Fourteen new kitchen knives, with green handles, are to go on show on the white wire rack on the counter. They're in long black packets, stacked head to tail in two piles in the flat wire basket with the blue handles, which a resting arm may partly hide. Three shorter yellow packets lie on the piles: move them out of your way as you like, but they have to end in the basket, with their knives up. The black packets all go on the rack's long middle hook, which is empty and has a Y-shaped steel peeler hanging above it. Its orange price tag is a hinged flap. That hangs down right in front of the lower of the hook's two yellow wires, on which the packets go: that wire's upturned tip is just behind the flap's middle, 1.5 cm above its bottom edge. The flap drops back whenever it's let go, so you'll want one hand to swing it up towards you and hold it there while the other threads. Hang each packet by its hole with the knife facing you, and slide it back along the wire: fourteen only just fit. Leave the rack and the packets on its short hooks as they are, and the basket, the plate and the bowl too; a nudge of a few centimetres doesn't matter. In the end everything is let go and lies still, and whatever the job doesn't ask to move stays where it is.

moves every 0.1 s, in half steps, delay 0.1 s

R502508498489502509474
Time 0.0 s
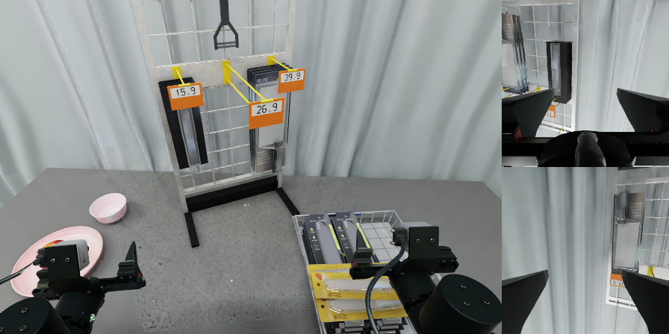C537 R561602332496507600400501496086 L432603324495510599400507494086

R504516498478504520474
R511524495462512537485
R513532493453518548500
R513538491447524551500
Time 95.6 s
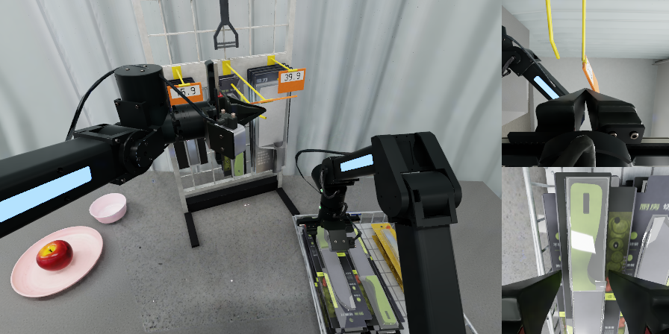C537 R550659366502600493600498506048 L505548354593501536500400504000

R500500498500500500460
R500500500500500500460
R500500500500500500460
hold
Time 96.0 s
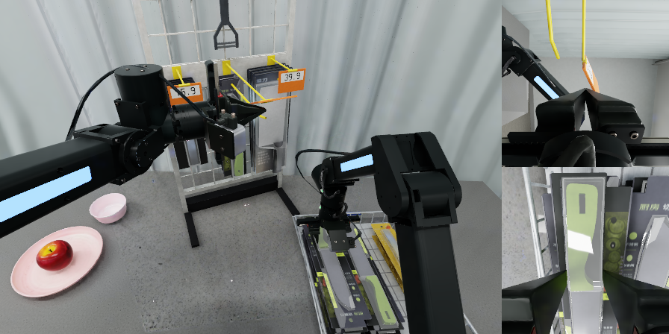C537 R550659366502600493600498506041 L505548354593501536500400504000

hold
R500472500
R500444500
R495418493514528501490
R489408491530556505490
R485426487535578511490
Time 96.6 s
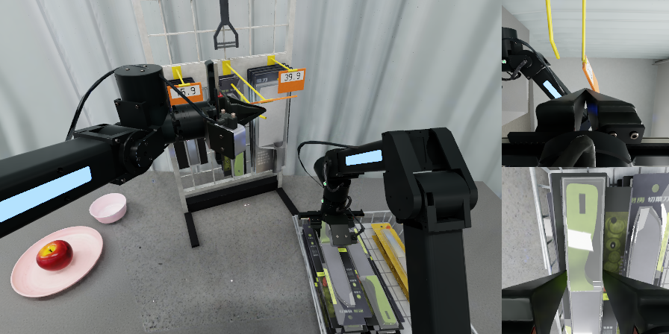C537 R550650364502600497600498497041 L505548354593501536500400504000

R483444490539586518490
R481456492538588526490
R480456496539588532490
R480456498539586540490
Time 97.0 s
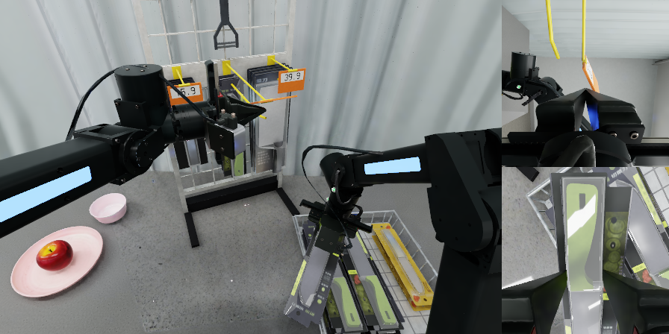C537 R547641359497598519586513450041 L505548354593501536500400504000

R478456498538584546490
R478454500537580554490
R476452500537578558490
R476450500534574563490
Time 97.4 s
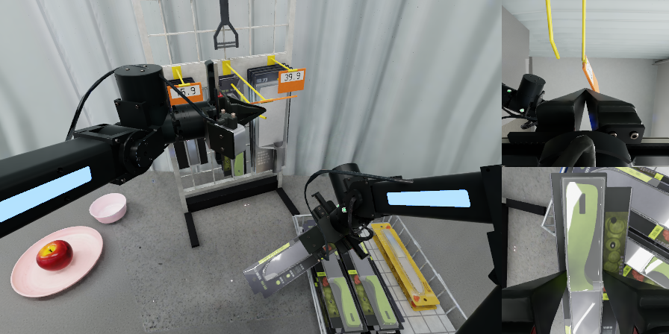C537 R545635355489590542544542421041 L505548354593501536500400504000

R476448500534572567490
R478446502531566575490
R476444502531562579490
R474440502529558583490
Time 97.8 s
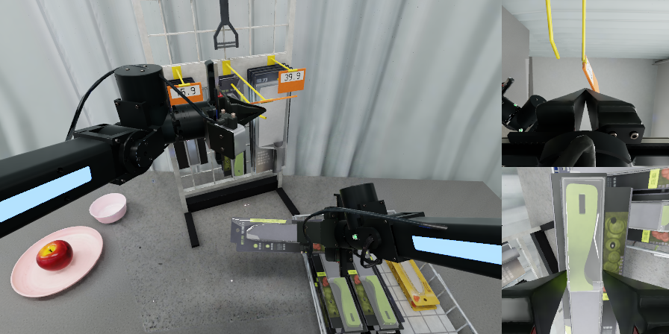C537 R542630351481576562489561422041 L505548354593501536500400504000

R474438502528554587490
R472434499528548591490
R468432499526544593490
R458426498523536597490
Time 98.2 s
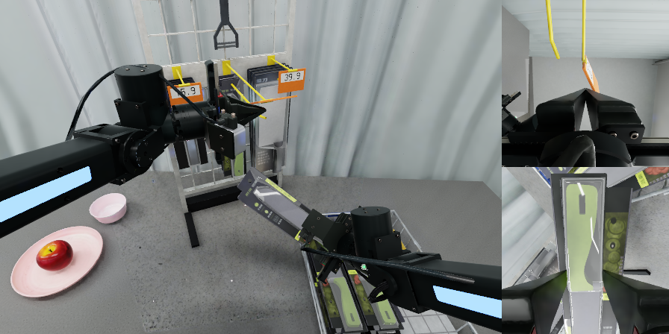C537 R538625348472556578437550441041 L505548354593501536500400504000

R456424498523534599490
R428422501520526584490
R401420507518522572490
R401430511516514550490
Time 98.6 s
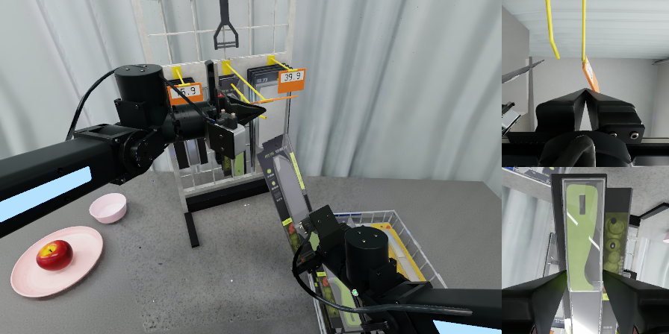C537 R526619345464535586411515457041 L505548354593501536500400504000

R414434518515512534490
R452446516514510519490
R483458512511508513490
R501466512509508511490
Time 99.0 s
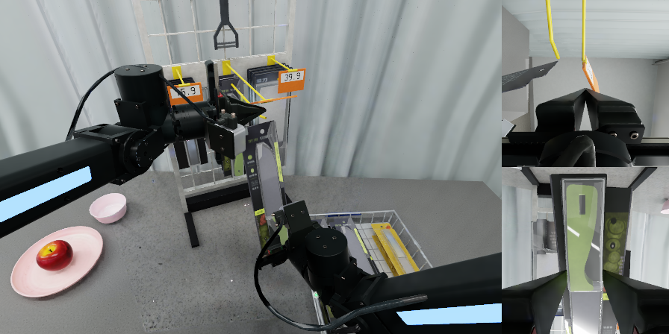C537 R513614346463527589408504461041 L505548354593501536500400504000

R499468510509504511490
R497470510509504509490
R497468510509502509490
R499474508507502507490
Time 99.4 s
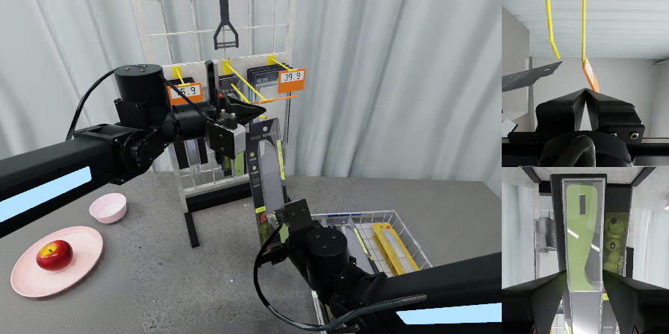C537 R513612346464525590407503462041 L505548354593501536500400504000

R500484504506502505490
R500492502
R500496500
hold
